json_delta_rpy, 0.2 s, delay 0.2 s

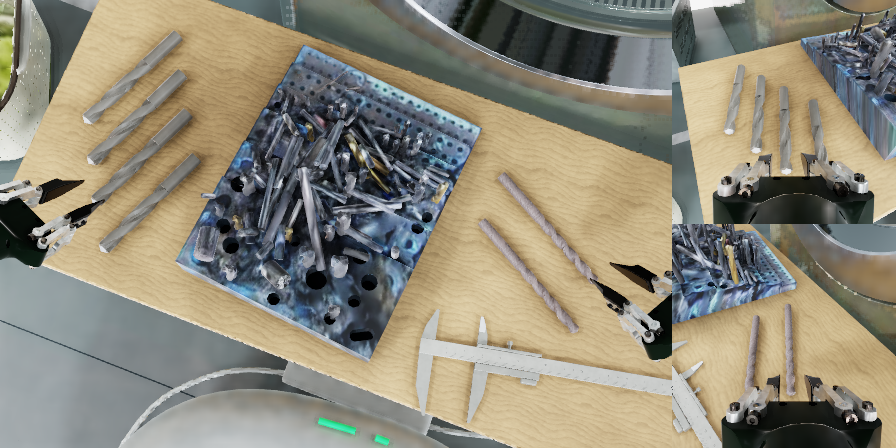R 436 -194 298, 36 61 -71, 86 -52 0, 27. L 328 374 294, 65 -29 -70, -40 -92 1, 31. Camera 202 34 1221, 20 7 -98, 34 -94 0

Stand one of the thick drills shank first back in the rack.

{"left": {"position": {"x": 3.4, "y": -1.4, "z": -4.5}, "rotation": {"roll": 0.1, "pitch": 0.1, "yaw": 0.1}}}
